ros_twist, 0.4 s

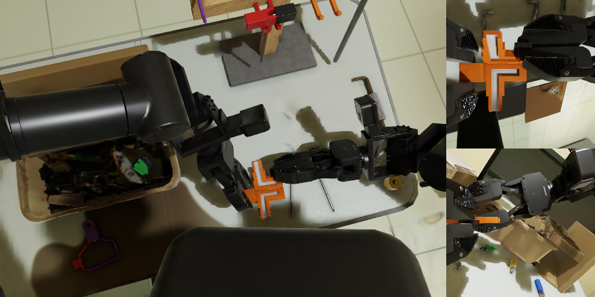R 247 -119 74, 10 98 -18, 63 -20 -75, 5. L 212 -40 51, -59 -35 -73, -81 19 56, 26. Camera 156 24 780, 23 -5 -97, -23 -97 0

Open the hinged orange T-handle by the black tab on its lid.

right_twist: {linear: {x: 0.001, y: 0.000, z: -0.003}, angular: {x: 0.00, y: 0.05, z: 0.00}}
right_gripper: {position: 0.019}
left_twist: {linear: {x: 0.000, y: 0.000, z: 0.000}, angular: {x: 0.00, y: 0.00, z: 0.00}}
left_gripper: {position: 0.000}
